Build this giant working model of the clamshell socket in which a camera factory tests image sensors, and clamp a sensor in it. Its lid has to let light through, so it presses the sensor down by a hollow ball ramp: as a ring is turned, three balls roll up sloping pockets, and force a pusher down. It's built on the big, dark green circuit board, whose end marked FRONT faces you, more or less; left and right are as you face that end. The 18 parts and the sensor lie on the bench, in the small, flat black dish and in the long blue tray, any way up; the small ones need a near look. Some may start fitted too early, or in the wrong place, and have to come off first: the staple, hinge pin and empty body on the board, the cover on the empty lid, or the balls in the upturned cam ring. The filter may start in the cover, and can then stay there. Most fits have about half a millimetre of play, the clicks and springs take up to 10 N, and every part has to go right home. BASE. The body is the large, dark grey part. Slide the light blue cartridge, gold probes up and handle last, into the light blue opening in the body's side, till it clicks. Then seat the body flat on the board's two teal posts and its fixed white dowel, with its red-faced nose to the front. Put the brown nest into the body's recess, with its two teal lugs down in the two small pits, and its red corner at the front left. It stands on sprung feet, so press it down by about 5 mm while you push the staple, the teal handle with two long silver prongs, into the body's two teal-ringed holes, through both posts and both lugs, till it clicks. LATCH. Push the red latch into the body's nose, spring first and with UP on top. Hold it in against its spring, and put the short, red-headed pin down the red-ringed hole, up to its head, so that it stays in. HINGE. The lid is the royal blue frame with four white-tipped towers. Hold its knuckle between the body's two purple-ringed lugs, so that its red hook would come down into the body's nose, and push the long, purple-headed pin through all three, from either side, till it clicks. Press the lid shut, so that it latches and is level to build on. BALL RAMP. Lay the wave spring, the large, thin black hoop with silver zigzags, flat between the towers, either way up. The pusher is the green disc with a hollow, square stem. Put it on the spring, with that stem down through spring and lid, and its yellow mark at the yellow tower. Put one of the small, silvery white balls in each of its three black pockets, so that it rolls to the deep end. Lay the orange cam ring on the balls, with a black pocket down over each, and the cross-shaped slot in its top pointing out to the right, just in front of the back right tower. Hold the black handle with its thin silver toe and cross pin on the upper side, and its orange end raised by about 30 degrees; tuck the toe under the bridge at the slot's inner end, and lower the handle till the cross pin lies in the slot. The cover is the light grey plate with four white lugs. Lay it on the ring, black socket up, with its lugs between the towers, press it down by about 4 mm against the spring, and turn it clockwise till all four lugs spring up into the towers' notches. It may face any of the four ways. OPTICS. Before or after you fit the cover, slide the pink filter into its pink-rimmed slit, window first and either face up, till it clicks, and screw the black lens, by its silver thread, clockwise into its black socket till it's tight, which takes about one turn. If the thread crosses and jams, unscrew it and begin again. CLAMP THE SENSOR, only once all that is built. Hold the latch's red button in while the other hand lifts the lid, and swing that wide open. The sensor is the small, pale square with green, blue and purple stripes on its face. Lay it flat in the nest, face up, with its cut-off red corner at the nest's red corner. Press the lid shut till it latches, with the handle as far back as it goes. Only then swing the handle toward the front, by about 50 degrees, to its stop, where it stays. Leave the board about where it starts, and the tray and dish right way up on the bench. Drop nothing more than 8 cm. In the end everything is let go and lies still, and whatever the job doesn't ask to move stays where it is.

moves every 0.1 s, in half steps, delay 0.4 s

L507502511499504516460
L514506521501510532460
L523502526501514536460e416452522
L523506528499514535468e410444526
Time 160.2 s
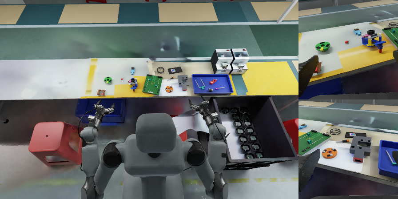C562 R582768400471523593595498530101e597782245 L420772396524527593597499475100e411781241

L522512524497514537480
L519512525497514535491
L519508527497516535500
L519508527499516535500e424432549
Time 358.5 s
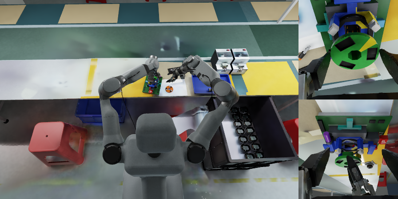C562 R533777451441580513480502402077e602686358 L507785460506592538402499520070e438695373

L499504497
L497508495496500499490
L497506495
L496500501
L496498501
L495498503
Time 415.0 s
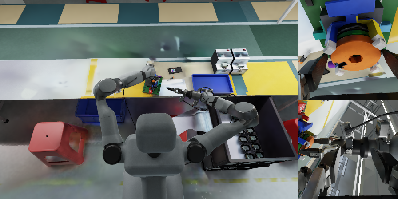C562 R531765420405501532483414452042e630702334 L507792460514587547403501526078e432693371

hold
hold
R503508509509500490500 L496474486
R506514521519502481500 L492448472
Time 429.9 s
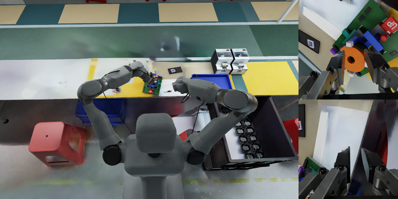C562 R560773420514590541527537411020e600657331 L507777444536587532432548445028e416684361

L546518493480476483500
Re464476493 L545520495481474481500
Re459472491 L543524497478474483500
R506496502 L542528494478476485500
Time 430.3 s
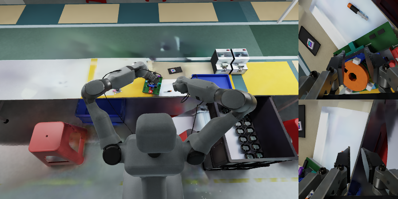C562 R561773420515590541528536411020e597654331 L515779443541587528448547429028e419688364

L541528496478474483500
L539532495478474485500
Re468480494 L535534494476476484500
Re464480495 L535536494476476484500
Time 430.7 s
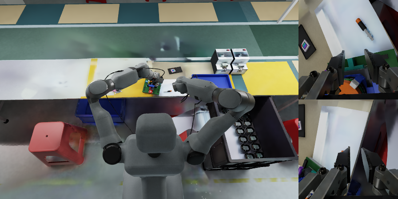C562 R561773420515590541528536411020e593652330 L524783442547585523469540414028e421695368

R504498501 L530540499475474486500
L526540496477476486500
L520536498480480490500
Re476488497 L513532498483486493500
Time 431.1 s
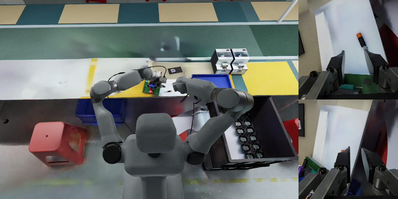C562 R560773420514590541527536411020e591650330 L532790441552583518491527404028e424704371

Re474486496 L510524501488488492500
L506520502491490495500
L504518499493492496500e506504502
L506514502493492496500e508500502
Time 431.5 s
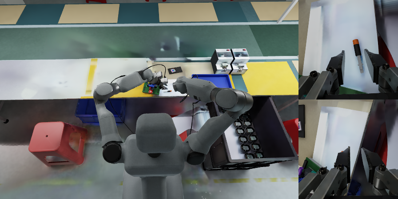C562 R561773420514590541527536411020e589649329 L536797440556581514508512401028e425712373

L502516501492494498500
L501516503492492498500
Re486494498 L502516501492494498500
Re486494498 L503508499
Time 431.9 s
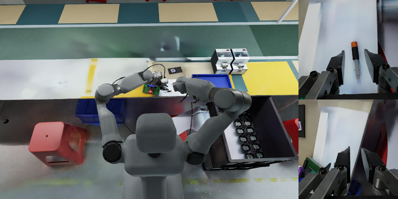C562 R561773420515590541527536411020e587648329 L538801439559580513515504401028e426715374

hold
hold
hold
L515516500
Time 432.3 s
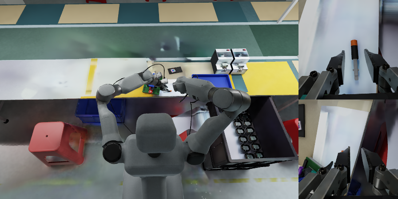C562 R561773420515590541527537411020e586647329 L538804440559580511519500402028e428717374

L525528501500502500500
L523528499
L514524502
L511522505
L512520502
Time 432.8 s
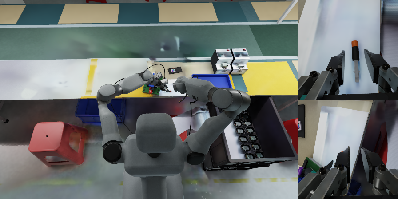C562 R561773420515590541527536411020e585647329 L540805440560580511519499402028e429718375

L510516501e518496503
L508516502e516494503
L505514506
L506512506
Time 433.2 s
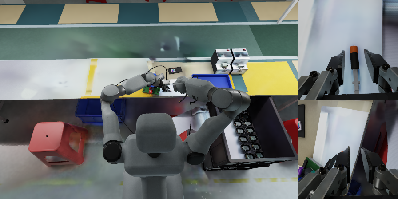C562 R561773420515590541527537411020e585647329 L544810440560580511519499402028e433721376

L506512502
L503510499
L499504502
hold
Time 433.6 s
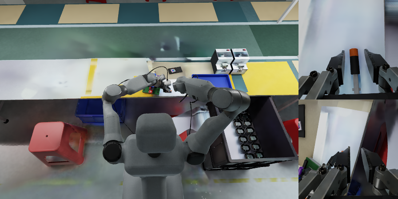C562 R561773420515590541527537411020e585647329 L546812441560580511519499402028e436721376

hold
hold
hold
L501502498500500500471
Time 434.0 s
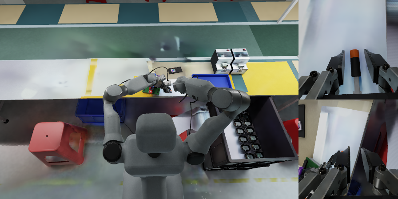C562 R561773420515590541527536411020e585647329 L546813441560580511519499402028e437722376

L501502498500500500471
L500502500500500500483
L500502500500500500489
L500502500500500500489
L500502500500500500489
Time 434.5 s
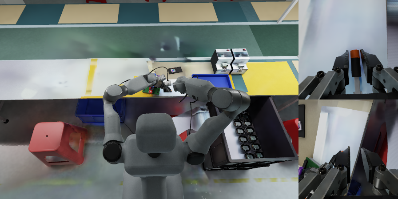C562 R561773420515590541527536411020e585647329 L546813441560579511519499402012e437722376

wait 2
L498460499
L498418499
L496384513504500489490
L493380523505498483490
L475396532506494481490
L474396536507496479490
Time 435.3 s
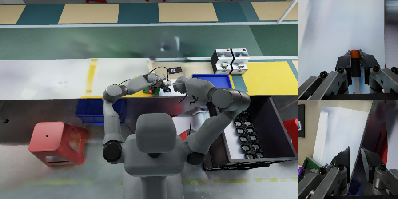C562 R561773420515590541527537411020e585647329 L546811440559580510519499402012e436720376

L462410549506496475490
L454420561506494473490
L446450565506492475490
L455472555505494477490
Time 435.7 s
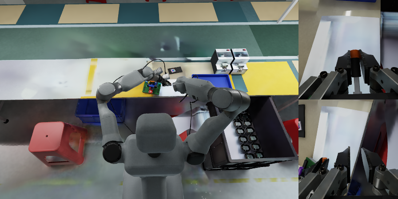C562 R561773420515590541527537411020e585647329 L543790445567573514521500402012e427714374

L463486545504494480490
L473488531502496486490
L480492525502496486490
L482496524503496484490
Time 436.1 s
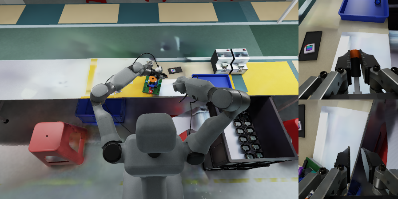C562 R561773420515590541527536411020e585647329 L534777455579559519523500403012e419715371

L480504523502496486490
L483502520504496489490
L486498517503498490490
L487496515501498490490e502502501
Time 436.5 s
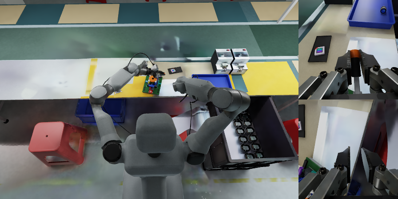C562 R561773420515590541527537411020e585647329 L529777461585548522525499403012e417721370

L492500512502498494490e504496501
L497510503
L501502503
L501498504
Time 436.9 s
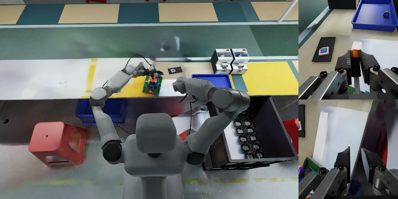C562 R561773420515590541527537411020e585647329 L527778464587542524527499404012e416725370

L499496504
L499494502
L499494502
L499494502
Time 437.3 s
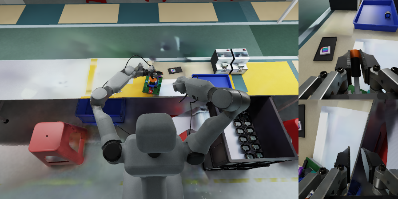C562 R561773420515590541527537411020e585647329 L526780464588542524527499404012e417725370

L499494502
L499494502
L499494502
L499496502
L499496502
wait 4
L499506502497500501490
L501512503494500505490
L504512501494500505490
L505506497
L501506498
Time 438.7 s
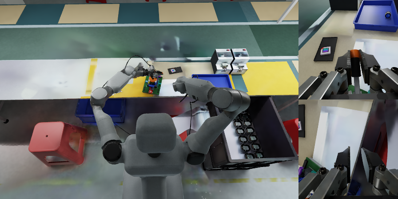C562 R561773420515590541527537411020e585647329 L526780465588542524527499404012e417725370

L501506498
L501504498
L501504498
L503504499
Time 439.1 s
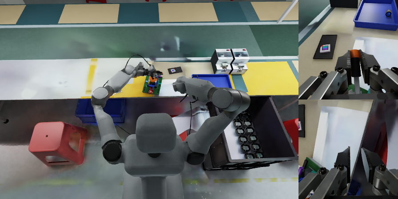C562 R561773420515590541527537411020e585647329 L526781465587544523527497404012e418725371

hold
hold
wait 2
L499502497
L499504496498502499490
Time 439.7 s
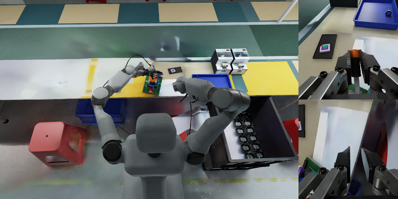C562 R561773420515590541527537411020e585647329 L526781465587544523527497404012e419725371

L499502496
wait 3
L500506500
L499510502501500498490
L500512500
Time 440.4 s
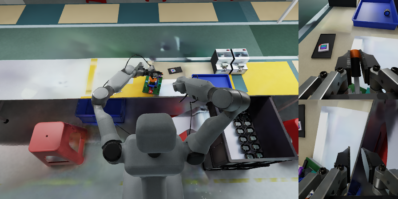C562 R561773420515590541527537411020e585647329 L526782465587544522526496404012e419725371

L500514500503498497490
L496510501503500499490
L488510498499500504490e498486499
L489502501e500482500
L500500500500500500490
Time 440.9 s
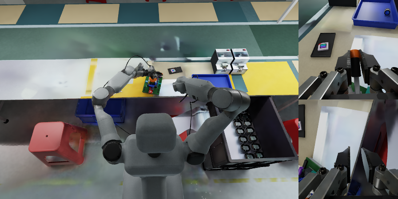C562 R561773420515590541527537411020e585647329 L527783465588542523526497404012e419726371

L500500500500500500490
hold
hold
hold
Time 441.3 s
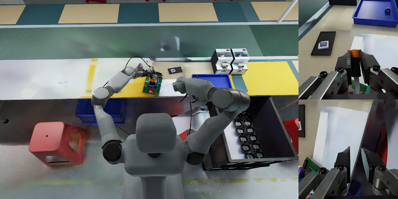C562 R561773420515590541527537411020e585647329 L525784465587543523527496404012e419725371

L498504499499502510490
L498508499497502518490
L501504503497502518490
L503506503496500520490
L503508503496500520490
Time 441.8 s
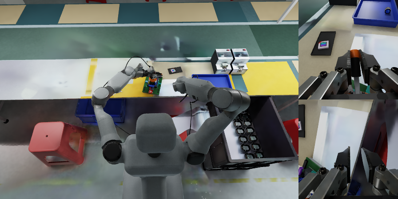C562 R561773420515590541527537411020e585647329 L525785464587545522527496404012e419724371

L503508503498500520490
L501510504496500520490
L503508503496500520490
L501508504496500520490
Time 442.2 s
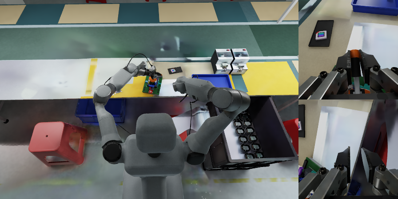C562 R561773420515590541527537411020e585647329 L525787464580557520526496404012e423719373

L499508502496500520490
L499508504496500520490
L499510504496500520490
L501504504498500512490
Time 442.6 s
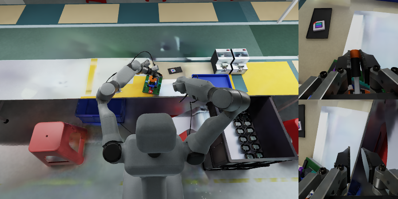C562 R561773420515590541527537411020e585647329 L526790464570569517527497404012e430715375

hold
hold
hold
hold
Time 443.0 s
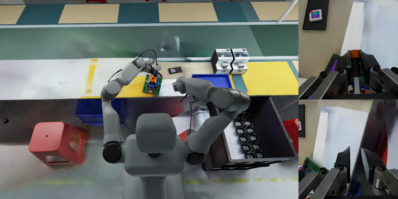C562 R561773420515590541527537411020e585647329 L526792464560578515527497404012e437712376

hold
L500500500500500500528
L500500500500500500528
L500500500500500500522
L500500500500500500507
hold
